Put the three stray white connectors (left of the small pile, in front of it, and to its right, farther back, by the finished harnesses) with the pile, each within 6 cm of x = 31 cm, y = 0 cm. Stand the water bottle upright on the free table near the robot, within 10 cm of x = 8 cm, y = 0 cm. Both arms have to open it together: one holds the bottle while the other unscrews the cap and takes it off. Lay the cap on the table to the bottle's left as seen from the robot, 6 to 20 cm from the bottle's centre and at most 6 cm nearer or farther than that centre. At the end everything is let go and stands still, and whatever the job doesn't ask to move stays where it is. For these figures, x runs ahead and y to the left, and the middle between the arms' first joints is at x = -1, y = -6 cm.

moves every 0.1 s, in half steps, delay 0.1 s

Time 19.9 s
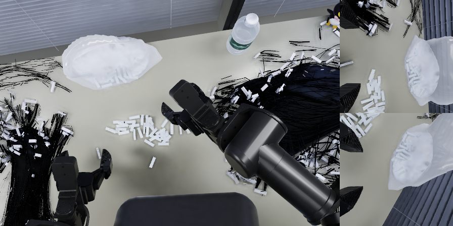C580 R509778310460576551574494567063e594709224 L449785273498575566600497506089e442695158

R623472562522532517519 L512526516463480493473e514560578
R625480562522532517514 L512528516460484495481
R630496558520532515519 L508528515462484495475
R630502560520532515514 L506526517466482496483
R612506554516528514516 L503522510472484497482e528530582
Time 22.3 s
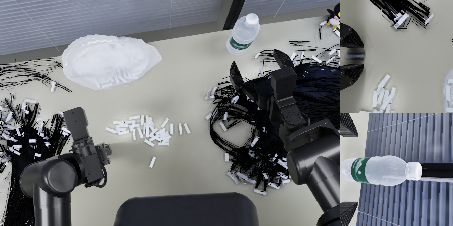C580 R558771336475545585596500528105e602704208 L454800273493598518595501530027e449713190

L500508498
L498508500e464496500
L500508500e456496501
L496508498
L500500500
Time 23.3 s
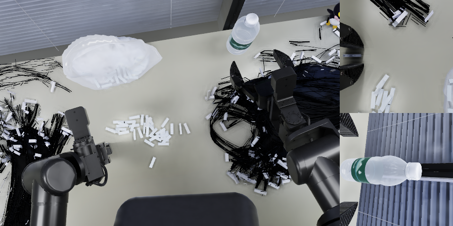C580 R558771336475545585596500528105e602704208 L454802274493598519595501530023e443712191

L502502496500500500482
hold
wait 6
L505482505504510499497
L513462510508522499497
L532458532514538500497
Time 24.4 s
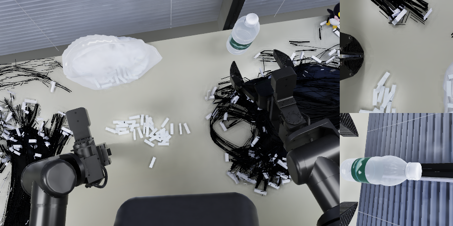C580 R558771336475545585596500528105e602704208 L455800274495598521597500525004e441712191

L554466551518548500497e431490534
L570478567520552500497e434492558
L579490574520556498497
L573502565518550500497
L556508555516542502497
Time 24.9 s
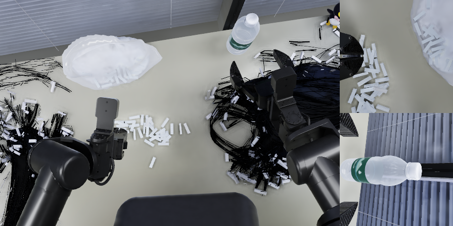C580 R558771336475545585596500528105e602704208 L471795288508593536598498482004e428710201

L538516533510530501497
L517520522508520501497
L505514509504510500497
L498504504
L500498504
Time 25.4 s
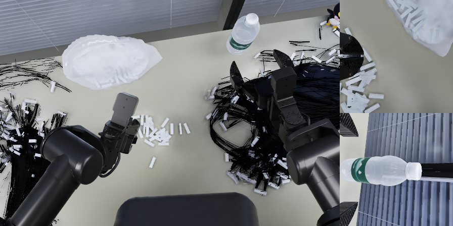C580 R558771336475545585596500528105e602704208 L478798294516590540593500463004e424708209

L497498506
L498498504
L498498504
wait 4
L500500502500500500515
L500500502500500500515
L500500500500500500512
L500502498500500500505
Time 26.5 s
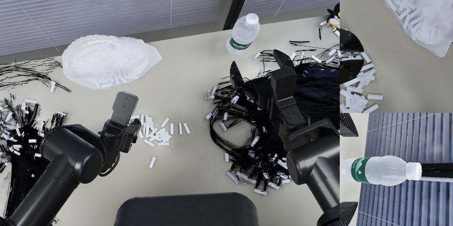C580 R558771336475545585596500528105e602704208 L478798295516590540593500463015e424708210

hold
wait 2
L511484479494500501500
L521466462489502505500
L546476435485500506511
L560500409479500507511
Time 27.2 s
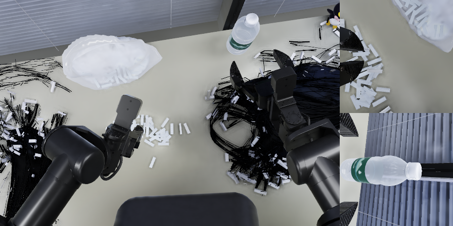C580 R558771336475545585596500528105e602704208 L480795288512593535593502462019e427709208

L565516399477500503514
L555516416483500504509
L538512440487500504507
L527508459490500501500
L512504483e493500507
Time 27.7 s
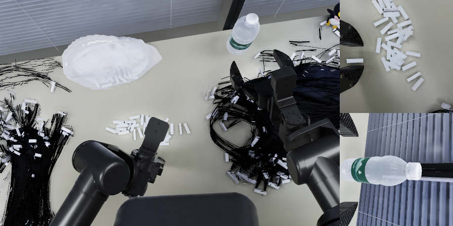C580 R558771336475545585596500528105e602704208 L492798268507598520592501461034e439713202

L502502496e485498510
L496500503
L500498504
hold
L502498502
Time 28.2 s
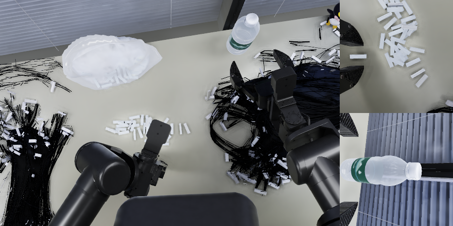C580 R558771336475545585596500528105e602704208 L492799266507598518592500462035e438713203

hold
hold
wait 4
L502506502500496502492
L501510504502492502492
L504510502500494500493
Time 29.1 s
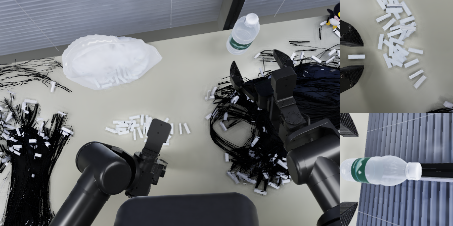C580 R558771336475545586596500528105e602704208 L493799267506598519593501463032e439713203

L500512496e486498512
L500512498e482496518
L492514499
L496510498
L498510498
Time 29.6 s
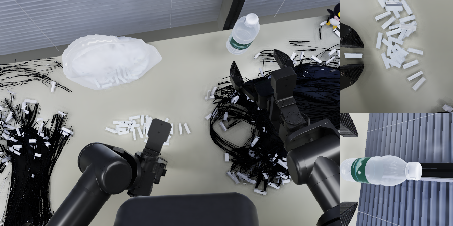C580 R558771336475545586596500528105e602704208 L493801267506598519594501465027e437713205

L498510498
L496510498
L496512498e489498511
L500500500
L500500500500500500500
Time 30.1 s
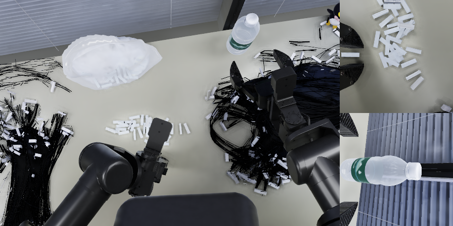C580 R558771336475545586596500528105e602704208 L494802268507598520594500465027e436713206

hold
hold
L499502496500500500479
L499502496500500500479
L500502498500500500486
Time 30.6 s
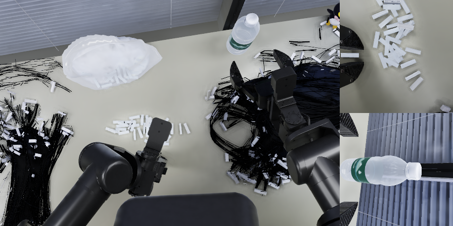C580 R558771336475545586596500528105e602704209 L494802269507598520594500466015e436713206

hold
hold
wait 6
R493514527 L495480507504490500500
R485530555 L492460515510478499500
R479536576 L483454552519464496500
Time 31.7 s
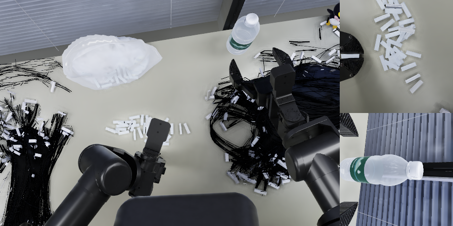C580 R557773340475546585596500528105e600706212 L493800269505597523595502470006e436713204

R476540582 L468464579523454497500
R479532570 L459484586523454497500
R483526552 L467500574519460496500
R493514527498500500460 L476514547512470499500
R497504508498500500460 L486520529508480499500e503502506
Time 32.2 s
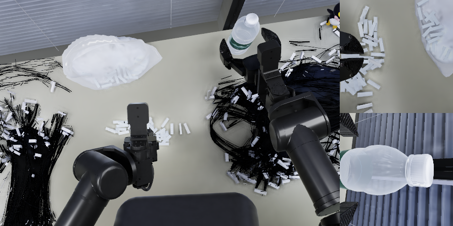C580 R552781355475545586596500528103e590711227 L485795287496591540600502506006e440713199

R500502500500500500460 L495516511504490499500e493500507
R500502500500500500460 L495504505
R500502498500500500460 L500498504
R498502498500500500460 L500496504
R498502498500500500460 L500496504
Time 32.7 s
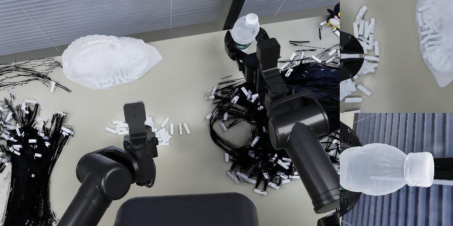C580 R552781356475546586596500528062e590711228 L484798289494590542599501513007e441713199

R498502498500500500460 L500498504
R500502498
R500502500
R500500500
hold
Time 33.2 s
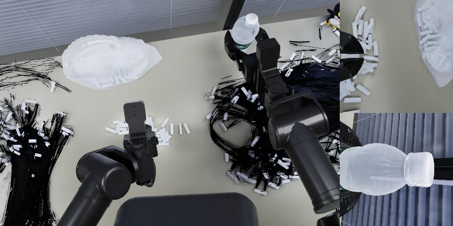C580 R552781356475545586596501527062e590711228 L484798290493590542599501513007e440713200

hold
R493476495 L500500500500500500515
R487450490 L500500500500500500515
R466426480502490502490 L496480500498510502512
R452418468502480502490 L494462499496522503500
R424442444502460500490 L484436500493536507500e443488533
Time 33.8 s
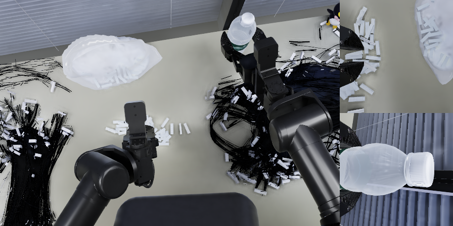C580 R547772352471547584595501532062e594709224 L484796288495591541600502507020e438713201

R404464428502444500490 L475420493491546509500e434484542
R408486410502446500490 L464414485493552511506
R415488405502454500490 L457418473493552511506
R425500390500466500490 L448424465493552511509
R436502385502474502490 L446426461491554511507e417452548
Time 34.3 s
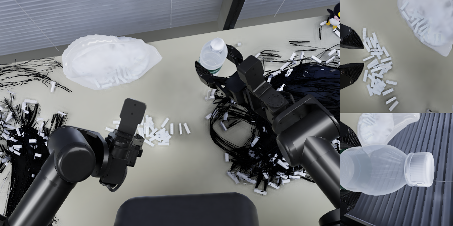C580 R525767331440547565573501568062e605704221 L477777280504595531593508463026e422707210

R439506378500476502490 L447428459490554513509e414442556
R441508378500476500490 L445430459492554513507
R441504378502478502490 L453430456491556511510
R441504378500478502490e503490458 L453430456490556513507e409378581
R441506376498476502490 L469432456492556513509
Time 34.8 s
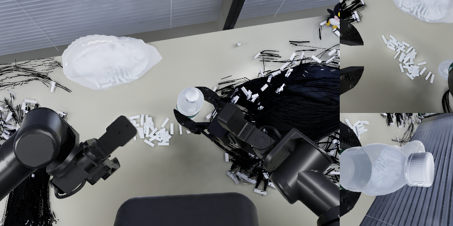C580 R511769300428547551557500582062e609700211 L465759267508598517563508423039e402690225

R438502380500478504490 L486434452490556513507
R439502378500478502490 L515438447488558513509
R441504378500478502490 L530440453492558513507
R442508382500478502490 L549452460493554511509
R444516382500478502490 L557464467491550511506
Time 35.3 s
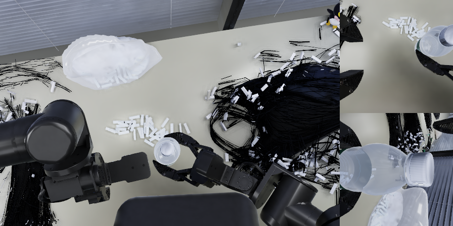C580 R496772269419547535539500592062e609699204 L467743253503600504517503402051e400667250

R455530408500488502490 L567482480495528505500e590440604
R466544433 L578494491500508502500e586444583
R480540463 L574500501
R490528485 L572508503
R496508503 L556510503
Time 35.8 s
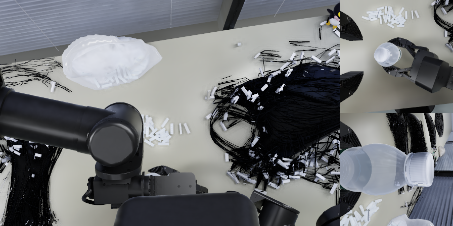C580 R487781250416546528532501595062e604701200 L486740248500600500501500400055e421657272

R500504504 L538506501e546486522
R504504502 L518504500e525486513
R504504502 L505500505
R504504502
R504504502
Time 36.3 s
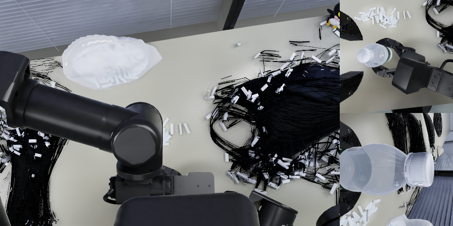C580 R487781250416546529532501595062e603701201 L493741249500600500501500400055e429656276

R502504502
R502504502
R504504502
R504504502
R504504502
R504504502 L502514500500500500495
R504504502 L506526501500500500495
R504504502 L502534496
R504504502 L502534496
R504504502 L500528496e506508499
R504504502 L499520496e506498503
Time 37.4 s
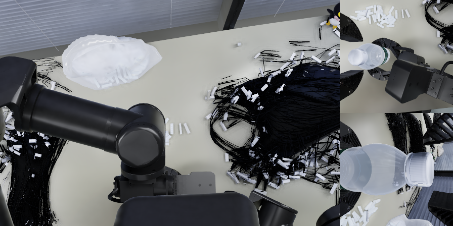C580 R487781250416545529532501595062e603701201 L494748249500600500501500400051e430661275

R504504502 L498508500502502500460
R504504502 L498502498502502500460
R504504502 L500500500500500500460
R504504502 L500500500500500500470
R504504502 L500500500500500500470
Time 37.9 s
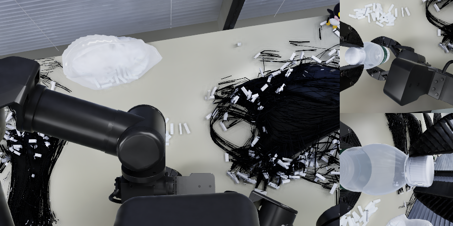C580 R486781250416545529532501595062e603701201 L494750249500600500500500400030e430660275

R504504502 L500500500500500500470
R504504502
R504504502
R504504502
R504504502
R504504502
R504504502
R504504502
R504504502
R504504502 L500500500500470500490
R504504502 L500500500500442500490
R504504502 L498500500500416500490
R504504500 L498500500500402500490
R502504500 L499500496498398500490
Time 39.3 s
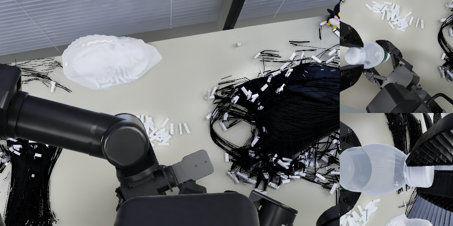C580 R487781251416545529533500595061e603702201 L494750249499600501546501411030e422662271

R502504500 L499500496498398498490
R502504498 L499496496500400498490e452530452
R502504498 L501494494500400500490e467530458
R502504500 L501492494500402500490
R502504498 L501494492498404498490
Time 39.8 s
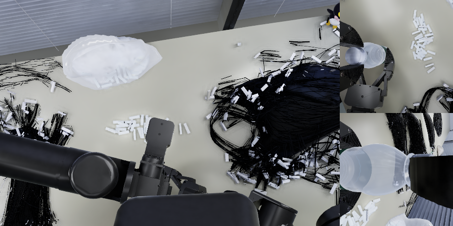C580 R487781251416545529533500595061e603702201 L493749250498600501599502486030e410671259

R502504498 L503496492499418496490
R502502498 L503496494500432498490
R502502498 L503498494500466500490e528488532
R502502498 L503498494
R502502498 L502498496
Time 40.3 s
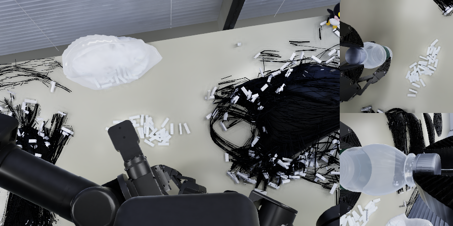C580 R487781251416545529533500595061e603702201 L493748250499600500591501542030e414675260

R502502498 L502498496
R502502498 L502500496
R502502498 L502500496
R502502498 L502498496
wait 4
L500490498
L500478498
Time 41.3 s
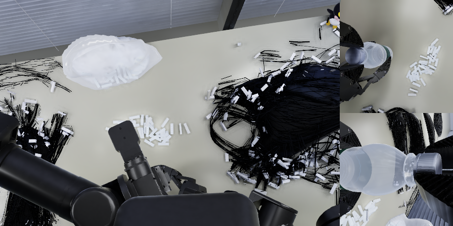C580 R487781251416545529533500595061e603701201 L493747250499600500591500542030e414674260

L500470498
L498468502
L463474504
L430480499
L392494495e384420427
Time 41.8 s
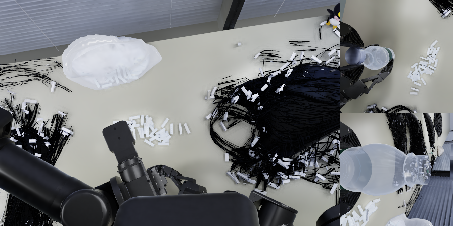C580 R487781251416545529532500595061e603701201 L490741248500600500591500541030e410668260

L374506494e369406385
L375538497
L392568497
L428604499500496504490
L459626503
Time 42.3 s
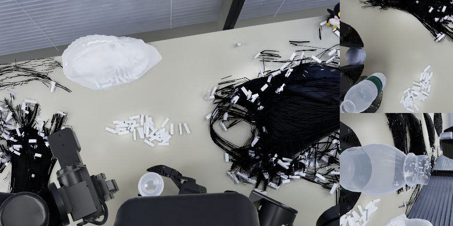C580 R487781251416545529532500595061e603701201 L464750246501600500591499540030e387654236

L478636497e522560515
L480636496e527568511
L486634498
L486632502
L484614502
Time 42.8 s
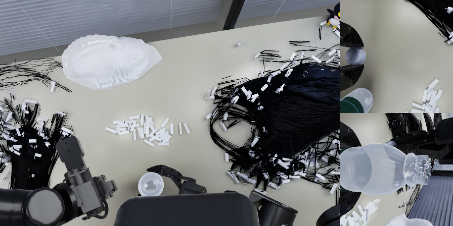C580 R487781251416545529532500595061e603701201 L461783245501600499591499541030e392668239

L484598502e529552497
L487566504e517538492
L491542505
L495520507
L495508507
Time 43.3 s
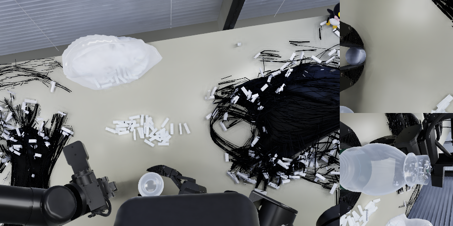C580 R487781251416545529532500595061e603701201 L459801245500600499591500541030e398678240

L495502507
L495502509
L493502507
L493502507
L495502505
L498500504
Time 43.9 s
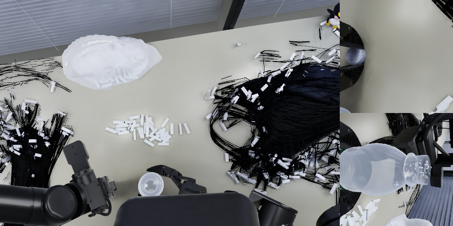C580 R487781251416545529532500595061e603701201 L459802245500600499591500541030e399678240

hold
hold
R502504500498500500540 L498500502498500500526
R502504500498500500540 L498500502498500500526
R502500500500500500535 L498500504500498500523
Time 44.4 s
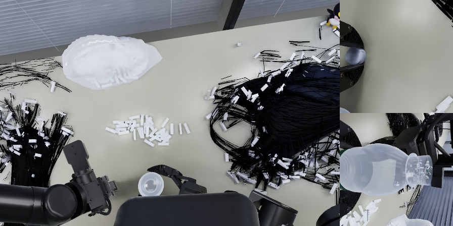C580 R487782250416546528532500595073e603701201 L459802245500600499591501541039e399678240

R496492503502502502518 L500500500500500500510
R496492503500500502505
R496494500
R500496502
hold
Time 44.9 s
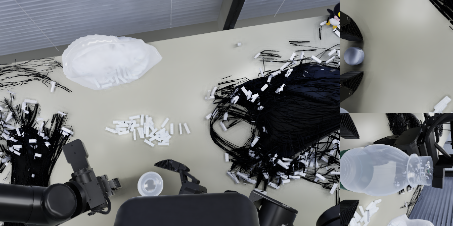C580 R487781250416546528532501595100e604701201 L459802246500600499591500541055e398677240

R527486493 L500474500
R553472482 L498448500
R576462471 L488422501
R587452464 L478410497
R570462470 L478428499e457454454
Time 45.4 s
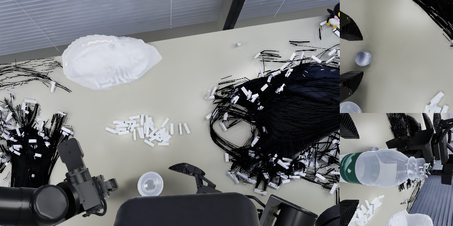C580 R499775247416546529533501595100e612694200 L457790245500600499591501541055e394672238

R547474478 L482452500e469470458
R522486489 L492478501
R507496495 L500492504
L501496504
L501498504
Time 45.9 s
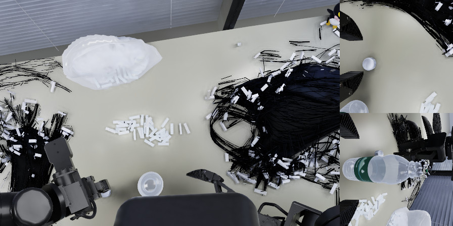C580 R507771244416546528532501595100e621686199 L454782245500600499591501541055e388665231

hold
hold
hold
hold
hold
